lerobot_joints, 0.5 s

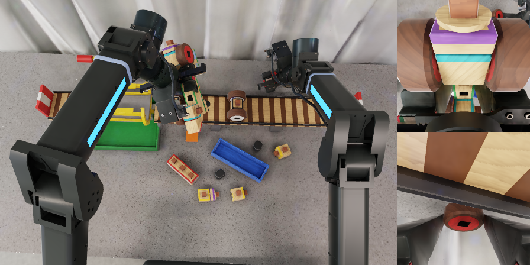R joints -1 159 123 -25 -10 -17, 610 -234 34, 46 16 -87, -32 95 1, 51. L joints -16 137 123 -62 27 161, 479 27 214, 7 -51 -86, -2 -86 51, 31. Camera 150 3 845, 33 1 -94, -1 -100 -1
{"right_j1.pos": -1.4, "right_j2.pos": 159.5, "right_j3.pos": 123.0, "right_j4.pos": -25.4, "right_j5.pos": -10.5, "right_j6.pos": -16.7, "right_grip.pos": 61, "left_j1.pos": -16.5, "left_j2.pos": 137.1, "left_j3.pos": 123.2, "left_j4.pos": -61.6, "left_j5.pos": 27.1, "left_j6.pos": 160.6, "left_grip.pos": 37}

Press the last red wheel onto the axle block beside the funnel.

{"right_j1.pos": -0.9, "right_j2.pos": 145.4, "right_j3.pos": 104.8, "right_j4.pos": -18.2, "right_j5.pos": -20.6, "right_j6.pos": -19.1, "right_grip.pos": 13, "left_j1.pos": -16.5, "left_j2.pos": 137.1, "left_j3.pos": 123.2, "left_j4.pos": -61.6, "left_j5.pos": 27.1, "left_j6.pos": 160.6, "left_grip.pos": 0}
